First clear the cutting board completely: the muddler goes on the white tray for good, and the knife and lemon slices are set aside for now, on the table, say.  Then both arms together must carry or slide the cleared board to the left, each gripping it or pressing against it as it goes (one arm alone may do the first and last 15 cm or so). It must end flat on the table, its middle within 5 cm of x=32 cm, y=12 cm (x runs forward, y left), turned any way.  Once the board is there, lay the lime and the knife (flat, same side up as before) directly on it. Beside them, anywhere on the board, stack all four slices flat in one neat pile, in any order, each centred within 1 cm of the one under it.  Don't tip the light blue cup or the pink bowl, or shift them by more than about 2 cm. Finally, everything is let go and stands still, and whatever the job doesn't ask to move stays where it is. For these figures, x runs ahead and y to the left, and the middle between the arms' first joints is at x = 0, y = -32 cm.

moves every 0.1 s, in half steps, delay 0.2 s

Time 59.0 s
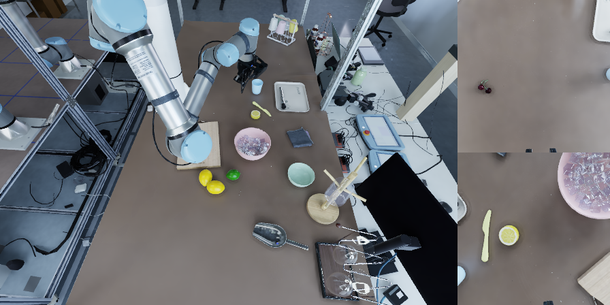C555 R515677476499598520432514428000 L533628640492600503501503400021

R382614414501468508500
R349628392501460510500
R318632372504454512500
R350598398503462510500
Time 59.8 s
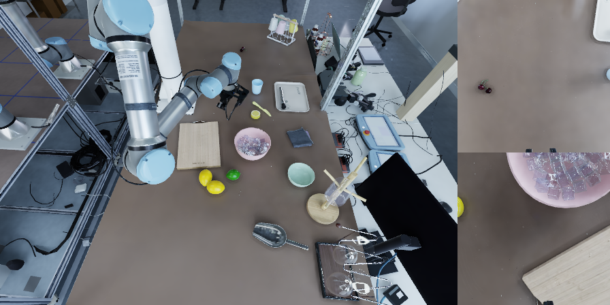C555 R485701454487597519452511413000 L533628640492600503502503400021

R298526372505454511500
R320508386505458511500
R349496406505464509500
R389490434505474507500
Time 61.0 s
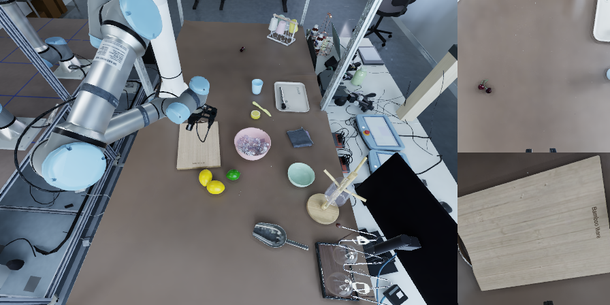C555 R447706430473595517480511403000 L533628640492600503502503400021

R494510499500498500500
R483542492498494500500
R463584480498488502500
R437632462499480504500
R410666443499474506500
R383686424501470508500
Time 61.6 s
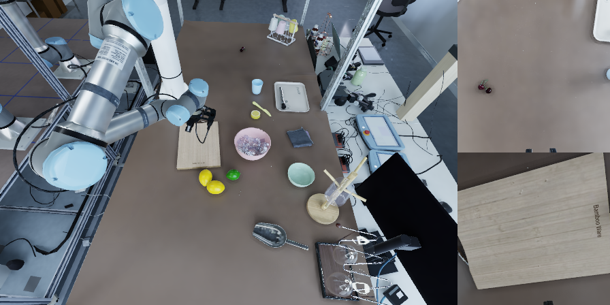C555 R445710429472595516483512402000 L533628640492600503502503400021

R367686408501470508500
R364670398503470508500
R374640401503474506500
R401602416503480506500
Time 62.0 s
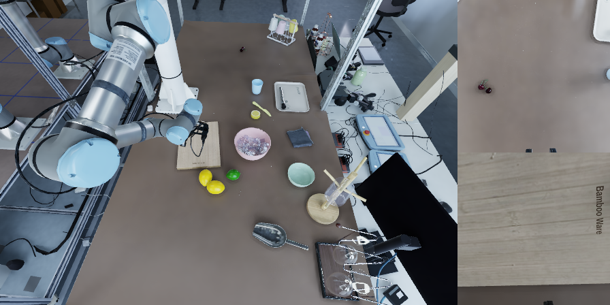C555 R430733420467594512496512401000 L533628640492600503502503400021

R434564440502488504500
R461538463502494502500
R481520478
R493510489
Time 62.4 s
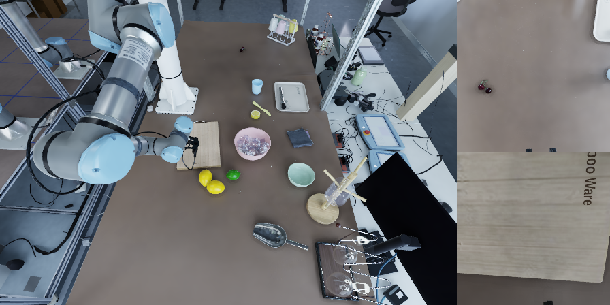C555 R419745411464593511503513401000 L533628640492600503502503400021

R497506494
R499504496
hold
hold
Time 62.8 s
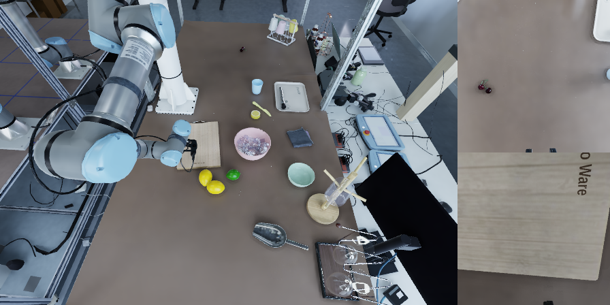C555 R418746410464593512504514401000 L533628640492600503502503400021

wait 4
L503504494
L515516474
L533536443502500504500
L550564401503500506500
L564596357503502508500
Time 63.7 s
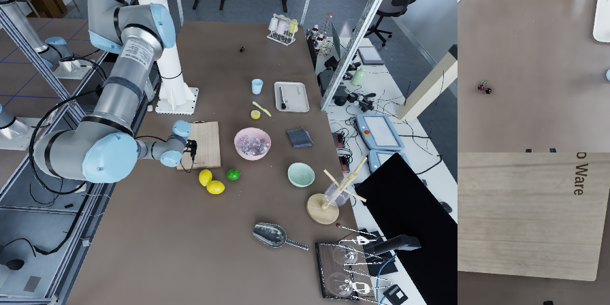C555 R418746410464593511503513401000 L534629638492600503502503400021

L571632312503502510500
L554612340503502508500
L548640306503502510500
L533668270502502512500
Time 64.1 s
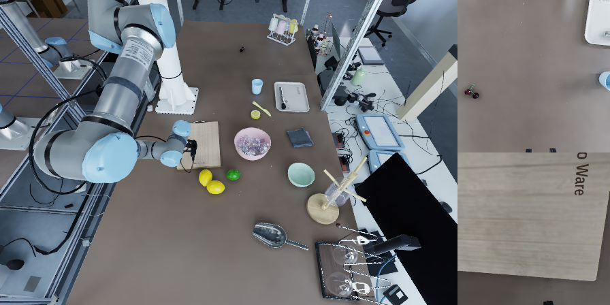C555 R418746410464593511503513401000 L542641621489599504501505400021

L520642308501502510500
L500676266500502512500
L492634324499500508500
L465672277500500512500
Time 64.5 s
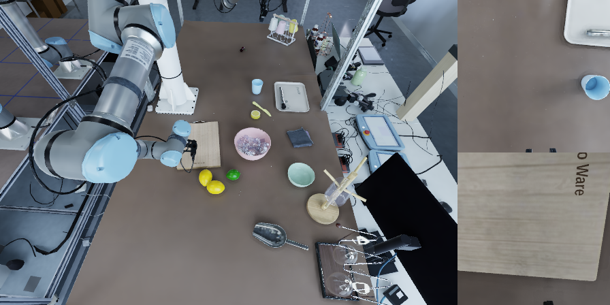C555 R418746410464593511503513401000 L547658597485599505500505400021

L466632327499500508500
L431676275498500512500
L440636326497500510500
L397678277498500512500
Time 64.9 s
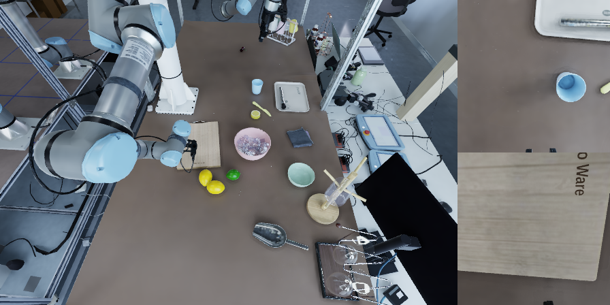C555 R418746410464593511503513401000 L544676574481598505500505400021

L414638328497500510500
L363674282496498515500
L388634333498498512500
L335666293496498517500
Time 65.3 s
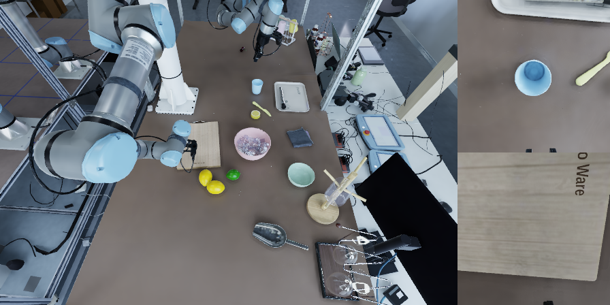C555 R418746410464593511503513401000 L534695550476597504500504400021

L365626342498498512500
L310652308496496517500
L349614356498498512500
L295634331496496517500
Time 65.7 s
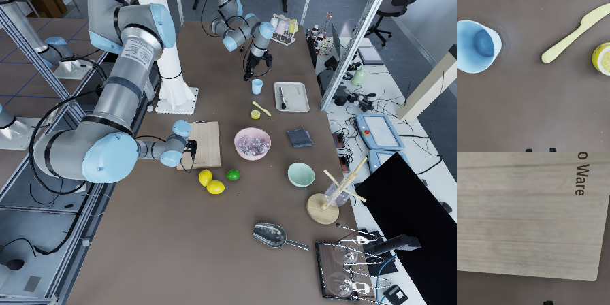C555 R418746410464593511503513401000 L517713528470595502501503400021

L339600373498498512500
L290616353496496517500
L337586392498496512500
L297594379498496516500
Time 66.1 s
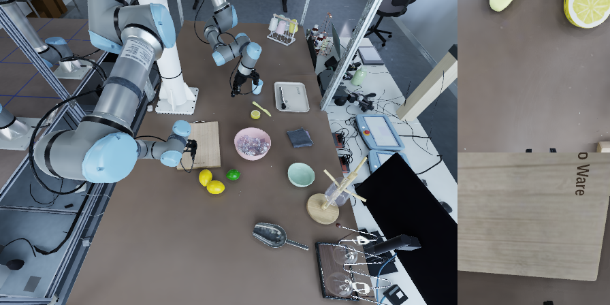C555 R418746410464593511503513401000 L496727510465594500502501400021

L273594378498494518500
L314574403498496514500
L309568407498496514500
L327556423498496512500
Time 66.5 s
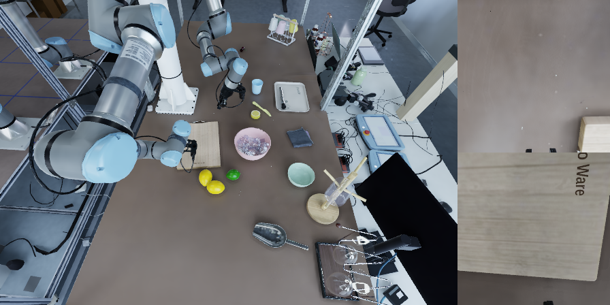C555 R418746410464593511503513401000 L473738496459591499504501400021

L357544440499498510500
L398530459499498508500
L436518476
L464508486
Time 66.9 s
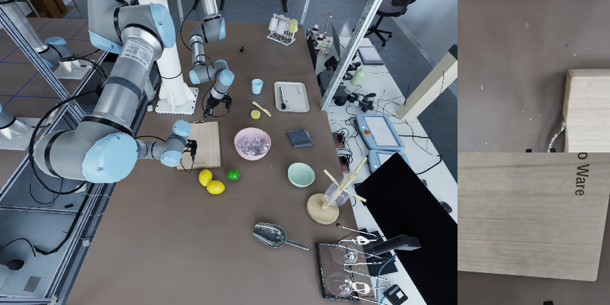C555 R418746410464593511503513401000 L454745488454589498505500400021

L481504492
L487500496
L492500497
L496500499
